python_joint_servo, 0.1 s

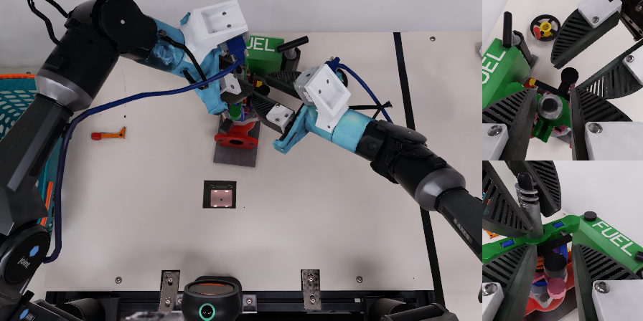R joints 11 93 -46 -68 -41 47, 392 -53 180, 58 75 -32, 79 -61 0, 31. L joints -23 111 -105 -34 65 59, 400 -11 205, 18 -62 -77, -96 -29 2, 31. Camera 106 -15 709, 28 1 -96, 0 -100 -1
right.servo_j([0.189, 1.616, -0.810, -1.187, -0.721, 0.825])
right.gripper.move(0.031)
left.servo_j([-0.407, 1.939, -1.827, -0.590, 1.136, 1.030])
left.gripper.move(0.031)

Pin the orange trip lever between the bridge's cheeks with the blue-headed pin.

right.servo_j([0.177, 1.613, -0.806, -1.203, -0.732, 0.833])
right.gripper.move(0.032)
